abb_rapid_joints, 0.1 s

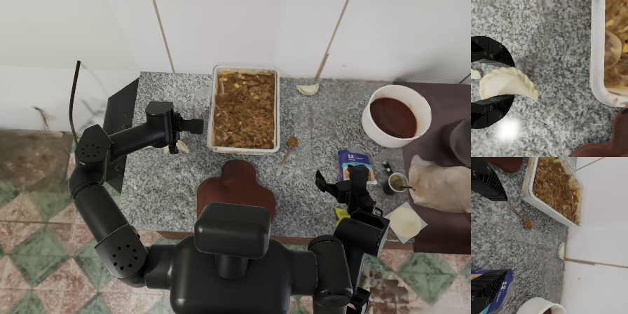R joints 22 -11 -31 -153 1 73 46, 373 -336 204, 78 21 -59, 25 -97 -3, 105. L joints -87 41 -111 -87 21 43 -53, 497 255 57, 0 1 -100, -100 -1 0, 46. Camera -40 -5 1356, 36 1 -93, 4 -100 1
T_ROB_R: MoveAbsJ [21.8,-11.5,-30.7,-153.4,1.2,73.0,45.7], vmax, fine, tool0;
T_ROB_R: g_MoveTo 105.2;
T_ROB_L: MoveAbsJ [-86.6,41.1,-110.8,-87.2,20.9,43.2,-53.3], vmax, fine, tool0;
T_ROB_L: g_MoveTo 46.2;

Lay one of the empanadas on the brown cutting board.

T_ROB_L: MoveAbsJ [-87.9,44.6,-111.3,-97.8,20.9,47.6,-51.1], vmax, fine, tool0;
T_ROB_L: g_MoveTo 44.3;
